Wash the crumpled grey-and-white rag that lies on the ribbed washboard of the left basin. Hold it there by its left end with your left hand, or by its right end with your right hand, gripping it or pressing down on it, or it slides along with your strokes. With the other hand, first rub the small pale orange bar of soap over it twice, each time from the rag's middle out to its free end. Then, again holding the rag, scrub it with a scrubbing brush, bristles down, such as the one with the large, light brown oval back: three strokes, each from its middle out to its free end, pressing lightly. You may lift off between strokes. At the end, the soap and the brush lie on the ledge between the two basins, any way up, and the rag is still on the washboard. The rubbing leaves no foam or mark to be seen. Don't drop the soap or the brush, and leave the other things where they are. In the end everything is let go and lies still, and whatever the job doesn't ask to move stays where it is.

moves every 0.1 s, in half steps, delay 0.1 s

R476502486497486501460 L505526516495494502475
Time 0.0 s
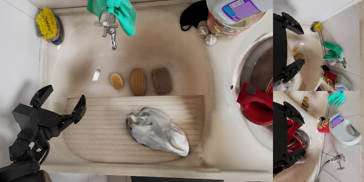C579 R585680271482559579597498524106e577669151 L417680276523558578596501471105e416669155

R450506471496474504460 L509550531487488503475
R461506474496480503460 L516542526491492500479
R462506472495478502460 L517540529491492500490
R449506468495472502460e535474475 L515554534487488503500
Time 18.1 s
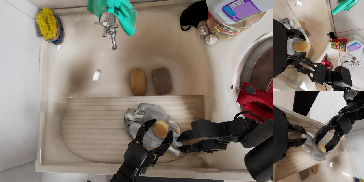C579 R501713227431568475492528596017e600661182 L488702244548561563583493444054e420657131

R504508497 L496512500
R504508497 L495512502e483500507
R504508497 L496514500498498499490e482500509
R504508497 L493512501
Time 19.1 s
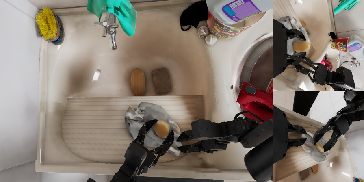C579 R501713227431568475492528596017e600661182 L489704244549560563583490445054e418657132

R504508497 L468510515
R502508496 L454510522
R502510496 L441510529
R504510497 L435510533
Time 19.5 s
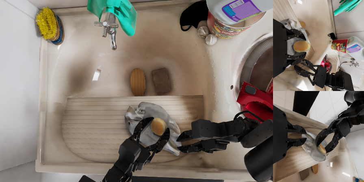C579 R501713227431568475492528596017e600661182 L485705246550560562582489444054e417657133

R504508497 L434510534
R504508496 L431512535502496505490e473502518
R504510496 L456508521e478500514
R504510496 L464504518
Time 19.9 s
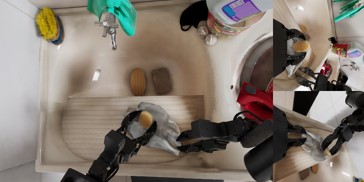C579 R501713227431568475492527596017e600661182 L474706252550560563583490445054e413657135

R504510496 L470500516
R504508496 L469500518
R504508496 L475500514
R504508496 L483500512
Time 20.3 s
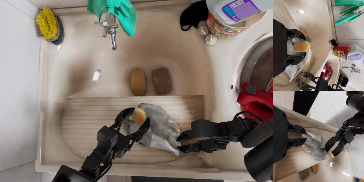C579 R501714227431568475492527596017e600661182 L469707254549560563583490445054e412657136

R504508496 L487500509
R504508496 L485498508
R504510496 L484498510
R504510496 L484500510
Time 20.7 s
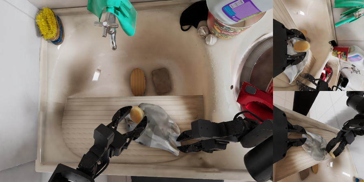C579 R501714227431568475492527596017e600661182 L467707256549560563583490445054e411657137

R504508496 L484500510
R504508496 L488500507
R504508496 L493498505
R504508496 L496498504
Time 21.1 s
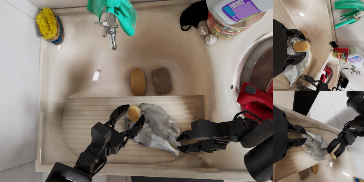C579 R501714227431568475492527596017e600661182 L465707257549560563583490445054e411658138

R504508496 L496498504
R503510495 L496498503
R503510495 L496500503
R504508496
R504508496
R503508495
R503508495
R503482499496510500500 L512472493
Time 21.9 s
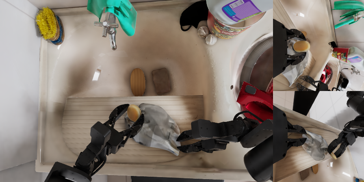C579 R501714227431568475492527596017e600661182 L465707257549560563583491445054e411658138

R503458504493520501500 L527446486
R489456508495522502500 L548452479502500501490
R479470512497520501500 L555480474
R478478509496518503500 L553494470
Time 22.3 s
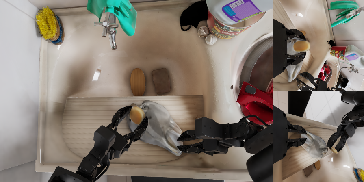C579 R501709228429568481506532595018e598662179 L470700254547561564583492445054e411658138

R486484506498510504500 L531498482
R488488505499508502500 L526498484
R488492507500508500500 L525498486499500502490
R487490505499508502500 L529498483e497500501
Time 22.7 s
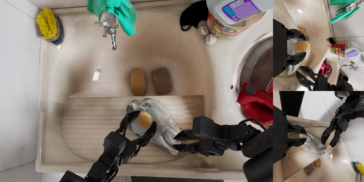C579 R498707229427567486514534593018e595665177 L476700250547561563583492445054e413658136

R489492504499506502500 L523496489
R491492505501506503500 L518496491
R493492505 L515496492
R494492504500504500500 L513498491
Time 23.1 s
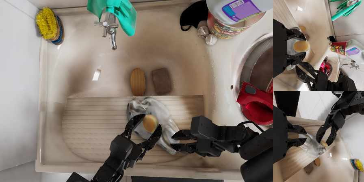C579 R496707230426567489517535592018e592666176 L480700248547562563583492445054e413658136

R493492505500504500500 L513498491
R493492505501504503500 L515498492
R496494504 L512498495
R496494503 L506498496
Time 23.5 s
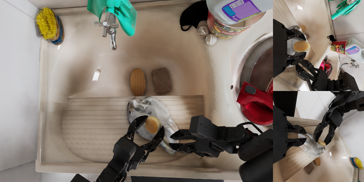C579 R495706230426567491520535591018e591667176 L482700247547562563583492445054e413658136

R498494504 L503498499
R498494504
R498496504 L503498499
R499496502
hold
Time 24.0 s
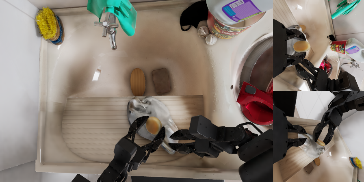C579 R495706230426566491520535591018e591667176 L482700247548562563583492445054e413658136

hold
hold
hold
hold
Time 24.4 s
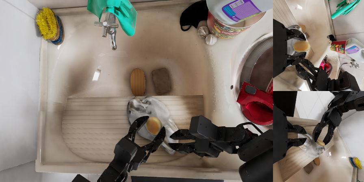C579 R495706231426566491520535592018e591667176 L482700247548562563583492445054e413658136

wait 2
R487504509
R473512518
R469518518
R471518514501502498500
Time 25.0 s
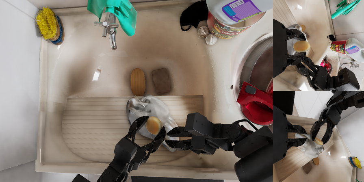C579 R491707233425566491520535592018e588669178 L482700247548562563583492445054e413658136

R484514505
R496510496
R500510496
R500512496
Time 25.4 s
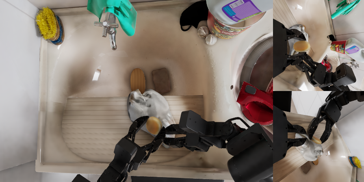C579 R488708235426566493521534592018e585670180 L482700247548562563583492445054e413658136

R501512494
R503514495
R501514494
R503514495
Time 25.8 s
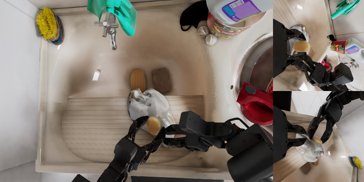C579 R488710234425566493521534592018e586670178 L482700247548562563583492445054e413658136

R512512490
R520510487
R529508487
R529506486
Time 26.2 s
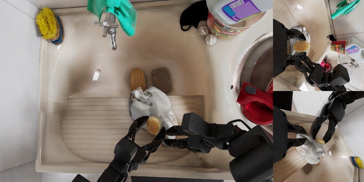C579 R490711233426566493521533592018e587669176 L482700247548562563583492445054e413658136

R521508488
R518510486
R518508486
R520510487
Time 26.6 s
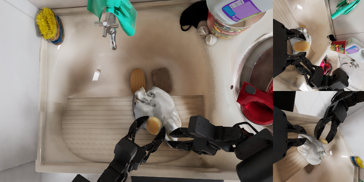C579 R494712232426566493521533592018e590667173 L482700247548562563583492445054e413658136

R517510488
R512510490
R510510489
R512510488
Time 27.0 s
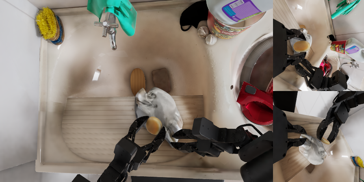C579 R497712231425566493521533592018e592666171 L482700247548562563583492445054e413658136

R515510487
R514510489
R509510491
R506510492
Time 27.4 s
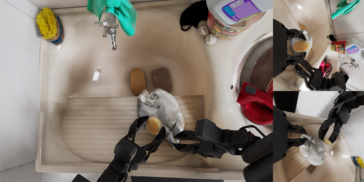C579 R498713229425566493521533592018e593665169 L482700247548562563583492445054e413658136

R505510494
R505512494
R505512494
R505514494
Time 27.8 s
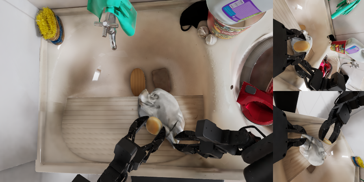C579 R498713229425566493521533592018e594665169 L482700247548562563583492445054e413658136

R505514494
R506514492
R506514492
R504516491
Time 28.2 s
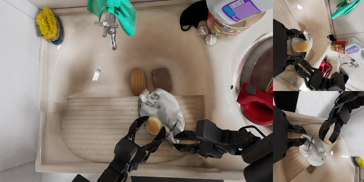C579 R498714229425566493521533592018e594665169 L482700247548562563583492445054e413658136

R504516491
R507516490
R507516490
R507516490
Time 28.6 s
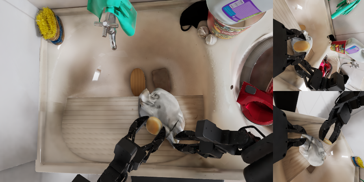C579 R498714229425566494520532592018e594665169 L482700247548562563583492445054e413658136

R507516490
R507516490
R507516490
R507516490
R507514490
R507514490 L506510528
R507516490 L514520554
R507514490 L515516552
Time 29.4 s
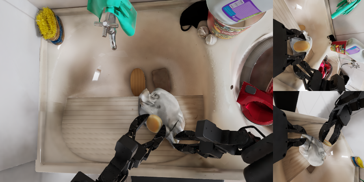C579 R498714229425566494520532592018e594665168 L483701250547562563583492445054e414660139

R507514490 L515514552
R507514490 L517518555
R507514490 L515516552
R507514490 L510522534
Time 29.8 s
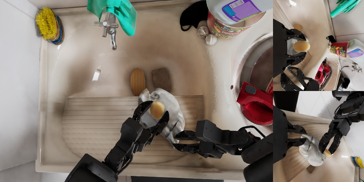C579 R498714229425566494520532592018e594665168 L485705261547562563583492445054e418668149

R507514490 L506528523e491506522
R507514490 L505528516e488502516
R507514490 L500522513
R507514490 L499520511
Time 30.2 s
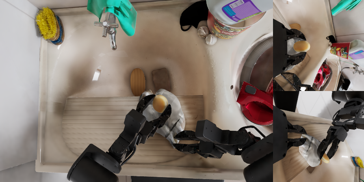C579 R498714229425566494520532592018e594665168 L487709265548561563583492445054e418670154

R507514490 L498520508
R507514490 L497520505
R507514490 L496516503
R507514490 L495518502
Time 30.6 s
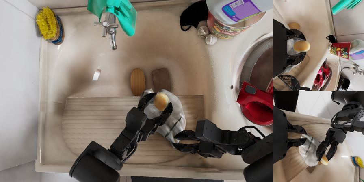C579 R498714230425566494520532592018e594665168 L488711267549560563583492445054e418670156

R507514490 L493522501
R507514490 L494526499e486496502
R507514490 L492522498e485496504
R505514489 L490518497
